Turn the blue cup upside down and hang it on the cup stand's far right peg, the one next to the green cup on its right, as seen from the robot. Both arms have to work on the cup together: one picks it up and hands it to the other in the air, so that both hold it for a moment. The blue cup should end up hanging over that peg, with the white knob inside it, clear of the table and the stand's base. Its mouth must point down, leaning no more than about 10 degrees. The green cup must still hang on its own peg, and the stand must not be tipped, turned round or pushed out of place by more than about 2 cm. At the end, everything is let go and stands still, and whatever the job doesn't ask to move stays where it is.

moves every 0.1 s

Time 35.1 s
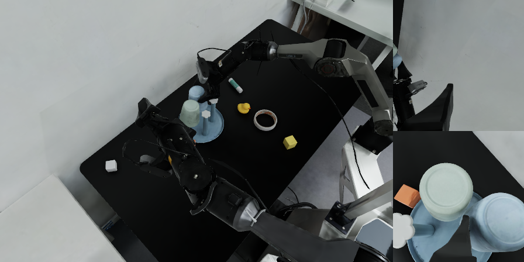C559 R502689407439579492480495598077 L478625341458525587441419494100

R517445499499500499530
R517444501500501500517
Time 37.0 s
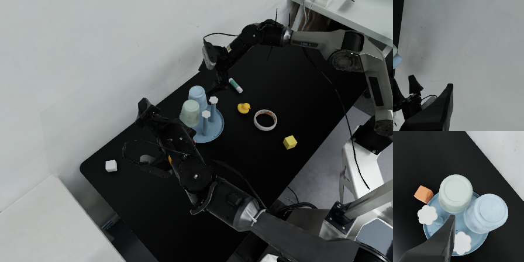C559 R507673406441580491479495598099 L478625341458525587441419494100

R501493504
R501493504
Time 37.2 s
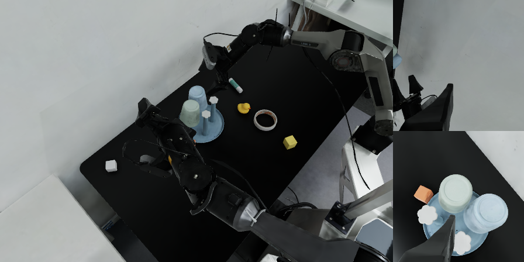C559 R507673406441580491479495598099 L478625341458525587441419494100

R500493504
R500493503
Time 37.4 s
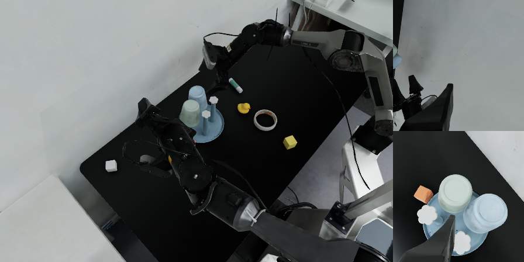C559 R507672406440580491479495598099 L478625341458525587441419494100

R500493503
R501494503
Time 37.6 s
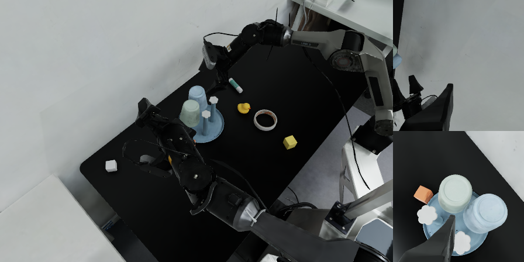C559 R507672406440580491479495598099 L478625341458525587441419494100

R501494503
R500494503
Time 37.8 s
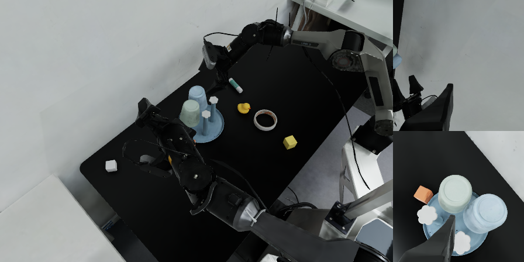C559 R507672406440580491479495598099 L478625341458525587441419494100

R500494503
R501494503
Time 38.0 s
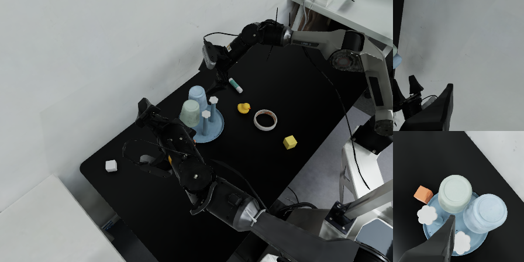C559 R507672406440580491479495598099 L478625341458525587441419494100

R501494503
R500495503
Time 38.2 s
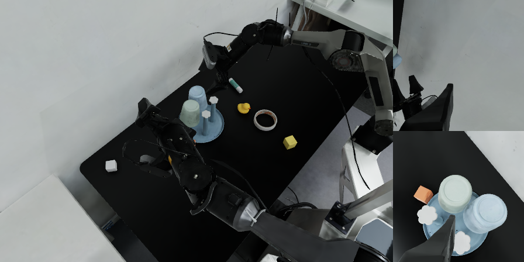C559 R507672406440580491479495598099 L478625341458525587441419494100

R500495503
R501495503
R501495503
R500495503
R500495503
R501495503
R501495503
R500495503
done
